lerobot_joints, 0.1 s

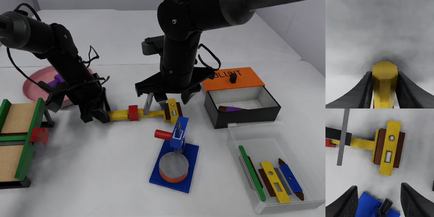R joints 39 119 -89 -12 53 28, 382 -58 100, 25 3 -97, 26 -96 4, 47. L joints -14 133 -93 -23 50 -96, 428 116 19, 2 -31 -95, 100 6 1, 25. Camera -2 -16 427, 74 -4 -67, -5 -100 0
{"right_j1.pos": 38.5, "right_j2.pos": 118.5, "right_j3.pos": -88.7, "right_j4.pos": -11.7, "right_j5.pos": 52.6, "right_j6.pos": 27.6, "right_grip.pos": 47, "left_j1.pos": -13.5, "left_j2.pos": 132.8, "left_j3.pos": -93.0, "left_j4.pos": -22.6, "left_j5.pos": 49.9, "left_j6.pos": -95.5, "left_grip.pos": 25}

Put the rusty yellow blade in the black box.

{"right_j1.pos": 37.9, "right_j2.pos": 119.3, "right_j3.pos": -87.0, "right_j4.pos": -12.1, "right_j5.pos": 49.8, "right_j6.pos": 32.7, "right_grip.pos": 49, "left_j1.pos": -13.3, "left_j2.pos": 133.2, "left_j3.pos": -94.0, "left_j4.pos": -22.1, "left_j5.pos": 51.0, "left_j6.pos": -95.9, "left_grip.pos": 0}
